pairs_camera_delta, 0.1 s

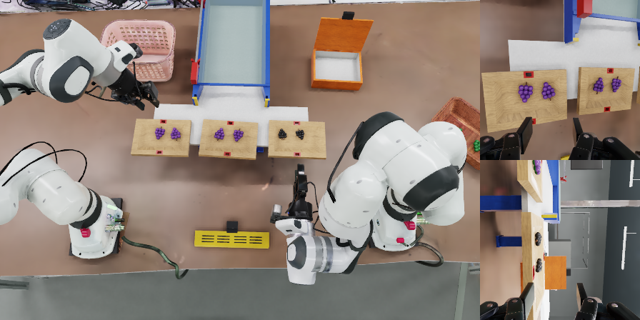R 196 33 1150, 5 -93 38, -2 -38 -93, 53. L -280 -171 1078, 36 36 86, 93 -11 -34, 51. Camera 1267, -1 -38 -93

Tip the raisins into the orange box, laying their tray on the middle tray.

R: position x=+1 y=+1 z=+26 rotation rx=+0.1 ry=-0.1 rz=+0.0 grip=+1 | L: position x=+0 y=+0 z=+0 rotation rx=+0.0 ry=+0.0 rz=+0.0
